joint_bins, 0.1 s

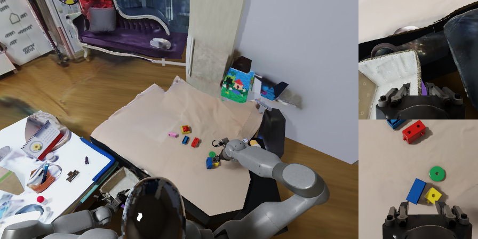R joints -96 -43 45 105 122 -38 0, 499 -291 439, 30 16 -94, 42 -91 -2, 51. L joints 13 -7 77 -115 -45 0 -22, 381 282 240, 69 -28 -67, -60 -73 -32, 29. Camera -62 -54 1511, 65 0 -76, -2 -100 -1

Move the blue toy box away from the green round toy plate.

128 127 128 129 129 129 129 135 128 129 128 127 128 128 128 76
